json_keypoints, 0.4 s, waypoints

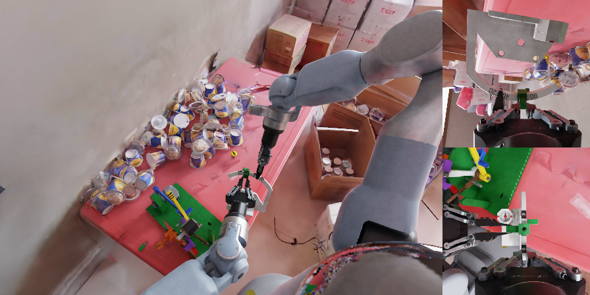R 296 -372 159, -9 50 -86, 29 -82 -50, 8. L 324 -337 175, 35 -90 -25, 93 37 -4, 11. Camera 149 61 906, 34 -50 -80, -82 -57 0
{"right": {"points": [306.2, -431.8, 262.9, 291.6, -360.9, 166.1, 299.7, -383.8, 152.2]}, "left": {"points": [282.2, -228.8, 205.2, 338.6, -331.3, 174.4, 310.2, -342.7, 175.6]}}

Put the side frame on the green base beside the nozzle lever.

{"right": {"points": [306.0, -431.6, 263.0, 292.6, -363.9, 164.3, 298.5, -380.3, 154.4]}, "left": {"points": [280.2, -229.6, 206.0, 331.1, -334.5, 175.5, 312.5, -341.8, 176.4]}}
